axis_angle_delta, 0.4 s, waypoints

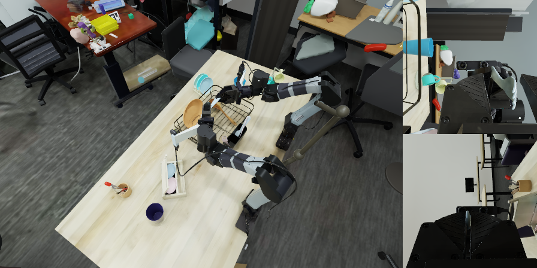R 371 -61 294, 72 69 -1, 0 -1 -100, 4. L 376 31 296, 47 -88 -1, 0 -1 100, 46. Camera 63 583 1060, 29 -46 -84, -85 -53 0

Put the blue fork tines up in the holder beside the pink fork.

right position: 0.0 0.0 0.0; rotation: -0.75 -0.64 0.13 0.2; gripper: 0.0
left position: 0.0 0.0 0.0; rotation: -0.03 -0.20 -0.98 0.5; gripper: 0.2
